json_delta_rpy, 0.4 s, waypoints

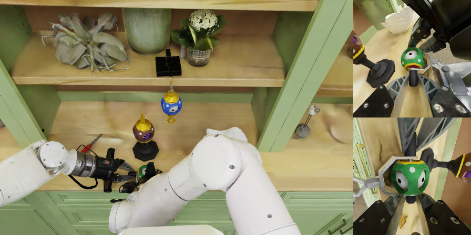R 480 31 29, 76 -18 -62, 63 0 78, 22. L 482 130 30, 16 -76 -63, -97 1 -26, 18. Camera 2 2 909, 65 -4 -76, -3 -100 2

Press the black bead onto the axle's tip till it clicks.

{"right": {"position": {"x": -1.5, "y": 1.4, "z": 0.4}, "rotation": {"roll": 0.0, "pitch": 0.1, "yaw": 0.2}, "grip": 0.39}, "left": {"position": {"x": 0.1, "y": 1.1, "z": 0.2}, "rotation": {"roll": -0.1, "pitch": 0.0, "yaw": -0.1}, "grip": 0.39}}
